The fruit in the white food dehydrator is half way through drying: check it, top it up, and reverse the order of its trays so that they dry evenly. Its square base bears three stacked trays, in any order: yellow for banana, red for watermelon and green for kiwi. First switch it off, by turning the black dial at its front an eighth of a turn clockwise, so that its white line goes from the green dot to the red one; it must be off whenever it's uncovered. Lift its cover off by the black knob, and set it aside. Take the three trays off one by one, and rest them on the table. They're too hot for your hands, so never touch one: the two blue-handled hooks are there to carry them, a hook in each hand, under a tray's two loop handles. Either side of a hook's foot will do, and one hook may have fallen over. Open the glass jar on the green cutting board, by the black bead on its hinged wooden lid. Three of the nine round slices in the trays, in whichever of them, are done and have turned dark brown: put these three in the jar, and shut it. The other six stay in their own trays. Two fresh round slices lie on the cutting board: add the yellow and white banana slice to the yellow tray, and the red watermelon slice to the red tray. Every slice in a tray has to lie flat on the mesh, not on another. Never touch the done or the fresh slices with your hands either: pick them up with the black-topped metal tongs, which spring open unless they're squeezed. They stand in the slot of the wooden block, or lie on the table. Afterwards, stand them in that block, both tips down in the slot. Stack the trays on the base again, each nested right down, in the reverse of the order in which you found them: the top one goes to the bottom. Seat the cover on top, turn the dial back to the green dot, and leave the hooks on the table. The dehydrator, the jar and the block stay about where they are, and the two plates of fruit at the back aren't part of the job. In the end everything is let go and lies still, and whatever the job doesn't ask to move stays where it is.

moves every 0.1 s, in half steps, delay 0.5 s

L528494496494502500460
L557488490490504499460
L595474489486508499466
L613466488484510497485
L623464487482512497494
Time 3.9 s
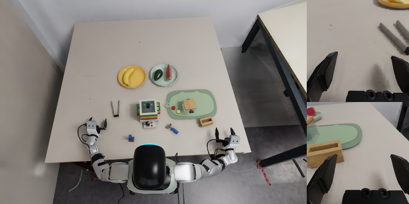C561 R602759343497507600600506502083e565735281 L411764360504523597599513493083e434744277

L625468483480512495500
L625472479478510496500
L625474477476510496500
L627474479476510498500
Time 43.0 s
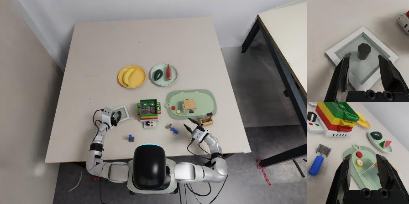C561 R541744349427510568550441563037e572725277 L441762366535550579591500459042e425732285

R442504472534454465500
R452508469534454465500
R457512465536454465500
R465516462536454465500
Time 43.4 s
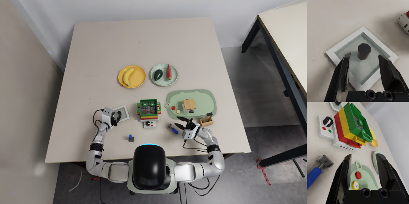C561 R526741348415517549518421558037e571726284 L441762366535550579591500459042e425732285

R471518462536454465500
R477518464536454465500
R483522463536454465500
R488522467536454465500
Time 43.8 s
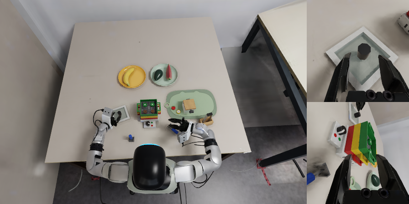C561 R517742344409529529485410541037e568726290 L441762366535550579591500459042e425732285

R492524469534456465500
R500526474533456463500
R504526478533456461500
R511524487533456460500
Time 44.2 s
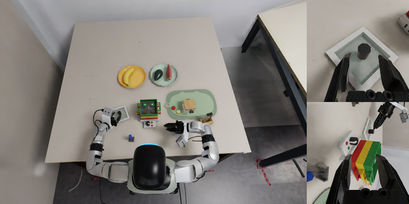C561 R512746337411545512457411515037e566725295 L441762366535550579591500459042e425732285

R517524491533458460500
R524524498533460458500
R532526500531460454500
R539524511531462454500
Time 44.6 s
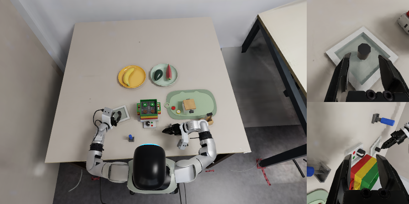C561 R511752332422563500438423484037e564725299 L441762366535550579591500459042e425732285

R545526517531464452500
R554528528530468450500
R559524536532470448500
R559520538531476454500
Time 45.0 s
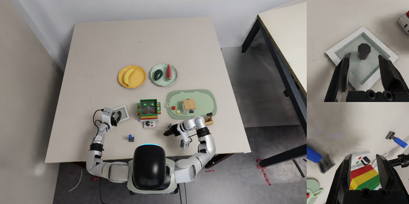C561 R515756331440580498429446455037e563721303 L441762366535550579591500459042e425732285

R553516534527480460500
R530508524516488477500e504472502
R511502513507492489500e500480504
hold
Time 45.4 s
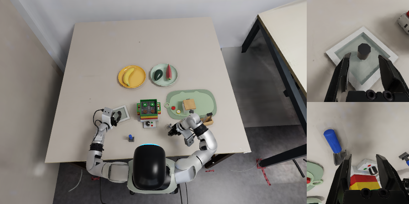C561 R523760334465593504430476433037e563715305 L441762366535550579591500459042e425732285

hold
R498498504
R498496504
R498496504
